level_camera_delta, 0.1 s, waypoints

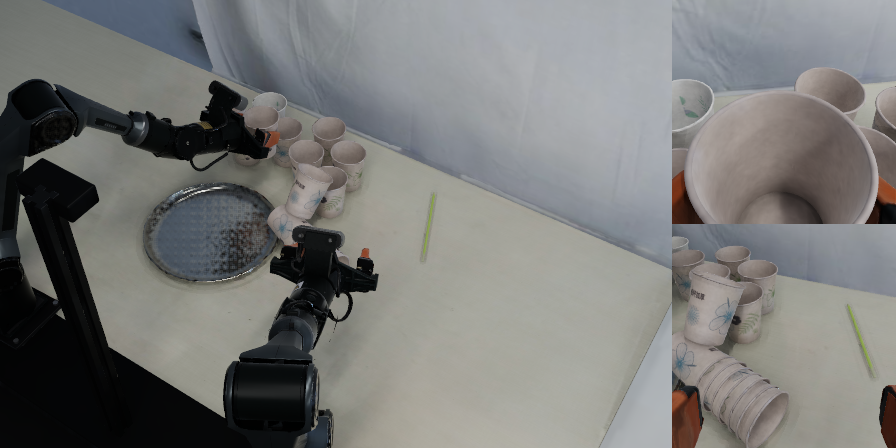R -2 1026 914, 22 36 91, 97 -1 -23, 91. L -143 1071 1267, 61 43 67, 74 0 -68, 66. Camera 1215, 0 72 69, 100 0 0

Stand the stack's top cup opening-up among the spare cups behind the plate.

R500500500502501501501 L500514500500500500494
